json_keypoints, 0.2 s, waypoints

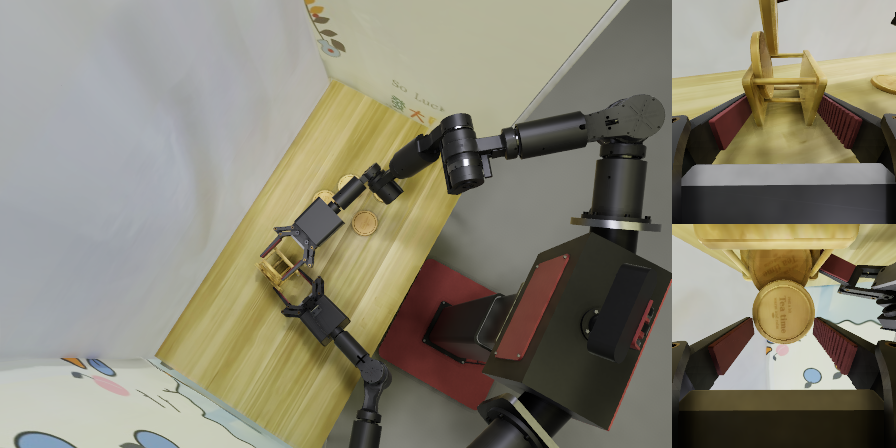R 574 174 132, 29 94 -17, -95 30 0, 75. L 540 180 39, 88 -28 -38, -30 -95 0, 75. Camera 340 247 1478, 11 -19 -98, -87 -49 0
{"right": {"points": [539.0, 61.1, 152.0, 619.3, 160.0, 131.7, 529.0, 188.1, 132.0]}, "left": {"points": [433.7, 212.5, 84.0, 525.7, 134.2, 38.6, 553.9, 224.8, 38.7]}}

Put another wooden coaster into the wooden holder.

{"right": {"points": [542.4, 62.2, 144.9, 620.4, 161.5, 124.5, 535.9, 188.5, 125.4]}, "left": {"points": [433.8, 212.6, 84.1, 526.7, 137.3, 38.8, 553.1, 222.0, 38.8]}}
